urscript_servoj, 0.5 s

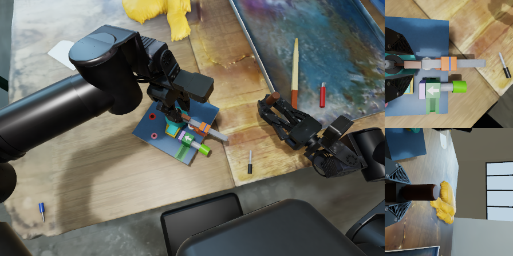R joints 49 -122 22 -130 -40 -62 -58, 376 -234 147, 90 40 -18, 40 -91 2, 26. L joints -98 32 -93 -105 19 27 -79, 408 10 129, -16 -19 -97, -73 69 -1, 32. Camera 170 38 709, 31 -8 -95, -25 -97 0
servoj([0.8616, -2.1320, 0.3857, -2.2703, -0.6998, -1.0791, -1.0178]) # right
rq_move(191) # right
servoj([-1.7062, 0.5605, -1.6271, -1.8289, 0.3345, 0.4788, -1.3786]) # left
rq_move(176) # left

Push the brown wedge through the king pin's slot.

rq_move(255) # right
servoj([-1.7418, 0.5587, -1.5978, -1.8464, 0.3637, 0.4893, -1.4089]) # left
rq_move(174) # left
